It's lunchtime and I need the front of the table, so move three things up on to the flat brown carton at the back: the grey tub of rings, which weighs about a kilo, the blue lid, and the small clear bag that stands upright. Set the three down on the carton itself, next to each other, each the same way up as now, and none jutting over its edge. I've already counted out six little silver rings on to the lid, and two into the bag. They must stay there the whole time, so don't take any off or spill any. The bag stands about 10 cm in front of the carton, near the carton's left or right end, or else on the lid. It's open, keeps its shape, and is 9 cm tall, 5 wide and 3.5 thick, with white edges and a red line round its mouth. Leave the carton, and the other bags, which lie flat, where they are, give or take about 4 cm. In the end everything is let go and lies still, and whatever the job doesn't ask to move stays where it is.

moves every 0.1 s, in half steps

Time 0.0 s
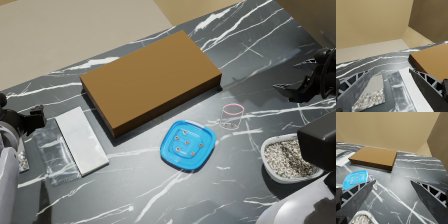C556 R565671387444559558572500570082e657603304 L413670364484559579598502518083e436623236

R485508490500488500484
R470518480498476499484
R446536465497460496491
R428548452498446495500
R425556458498450495500
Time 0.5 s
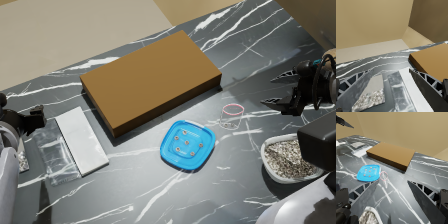C556 R553678379429560537547500588067e654601316 L413670364484559579598502518083e436623236

R431560468497458496500
R449550482497474496500
R467538494500486496500
R484522496501494498500
R496510495
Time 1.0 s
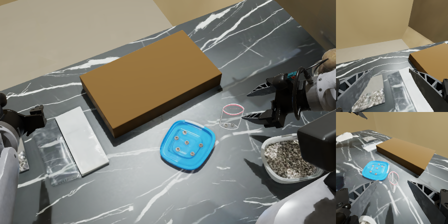C556 R543686376425561525532500595067e646597336 L413670364484559579598502518083e436623236

hold
hold
hold
R492514507
R483524511498502499500
R475534509
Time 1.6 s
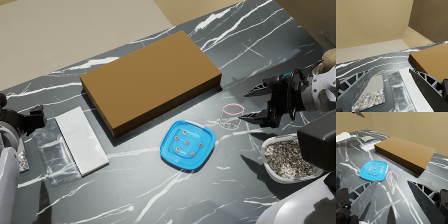C556 R541689378425561526533500594067e642597341 L413670364484559579598502518083e436623236

R471536507
R472538506
R472534506
R475528505
R478524502
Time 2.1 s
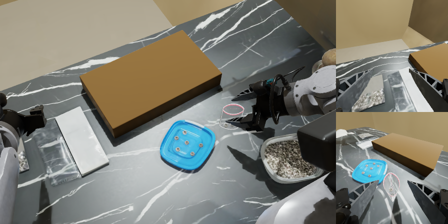C556 R535697381426562526533500594067e632598351 L413670364484559579598502518083e436623236

R488514501500500500461
R496504500500500500461
R499500502500500500476
R499498502500500500495
R499498502500500500495
R499498502500500500495
R499480502500500500505
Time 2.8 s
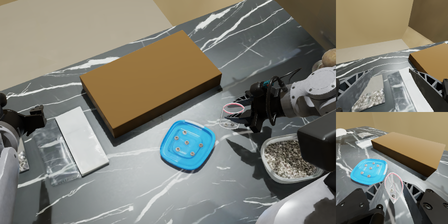C556 R534698381426562525533501594033e631598352 L413670364484559579598502518083e436623236

R499464502
R497448501
R499442502
R498462504
R499484506
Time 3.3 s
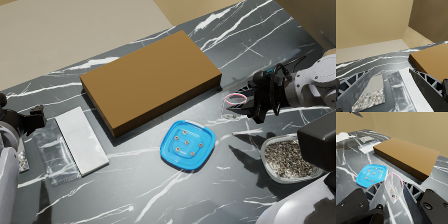C556 R534689381426562526533500594033e636595348 L413670364484559579598502518083e436623236

hold
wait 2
R489486508
R478476516
R454460532
R436454543502500501500
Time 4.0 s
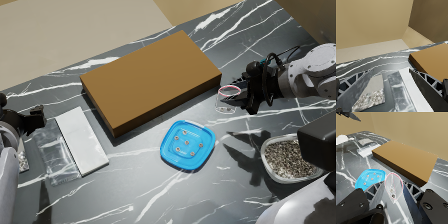C556 R528683385426562526534501594033e632594350 L413670364484559579598502518083e436623236

R417458558502502501500
R410470563503504499500
R403486564503504499500
R402498561501506498500
R402504561501506498500
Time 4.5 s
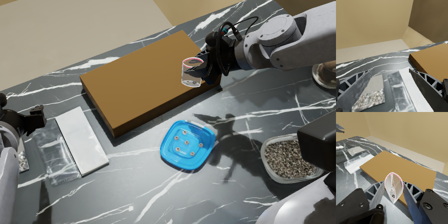C556 R506678403428562531540501592033e613593362 L413670364484559579598502518083e436623236

R402502561503504499500
R403504562501506498500
R402504561500506500500
R404504557502506501500
R407508555500506500500
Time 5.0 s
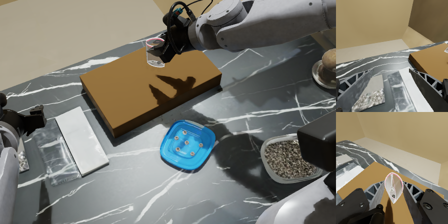C556 R483678420430562536547500588033e589598367 L413670364484559579598502518083e436623236

R424518541
R439526533500502500500
R466534518
R479532505
R491526500
